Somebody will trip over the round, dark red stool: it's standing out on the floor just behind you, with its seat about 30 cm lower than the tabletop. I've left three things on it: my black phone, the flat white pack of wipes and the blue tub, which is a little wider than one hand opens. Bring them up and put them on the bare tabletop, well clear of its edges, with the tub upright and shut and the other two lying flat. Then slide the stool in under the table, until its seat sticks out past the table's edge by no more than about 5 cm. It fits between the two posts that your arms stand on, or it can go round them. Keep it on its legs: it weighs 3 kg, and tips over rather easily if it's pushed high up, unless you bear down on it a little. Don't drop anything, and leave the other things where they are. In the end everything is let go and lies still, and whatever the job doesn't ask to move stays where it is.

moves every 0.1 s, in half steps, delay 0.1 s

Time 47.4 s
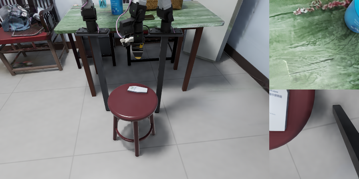C542 R505627467503600501509499600093 L425531574505588547600499492094

R489558429500518507500
R494562433500518504500
R500564434502516503500
R501546460502514503500
R502548473502512503500
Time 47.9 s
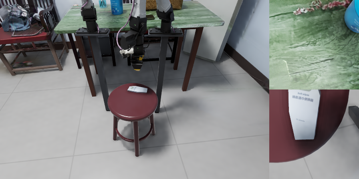C542 R504639450501600499514501599093 L425531574505588547600499492094

R502548485503512501500
R505556485504510500500
R506544491504506500500
R506538499505504501500
R504538507505504501500
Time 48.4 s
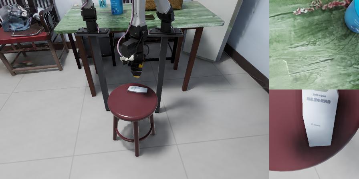C542 R504645446501600498519502598093 L425531574505588547600499492094

R505540511505504501500
R508540514507502500500
R508536514507502500500
R507534512
R507532515
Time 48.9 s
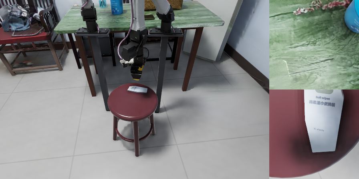C542 R504649445501600498520502598093 L425531574505588547600499492094

R508532516507500500500
R508528516507500500500
R508522516507500500500
R508518516507500500500
R509516518506500499500
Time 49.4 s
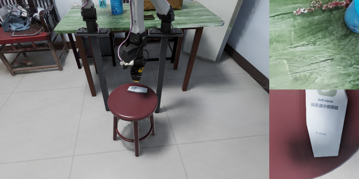C542 R503652445500600497520503598093 L425531574505588547600499492094

R510516520506500499500
R511516519508500498500
R511514519508500498500
R508508516507500500500
R504502510
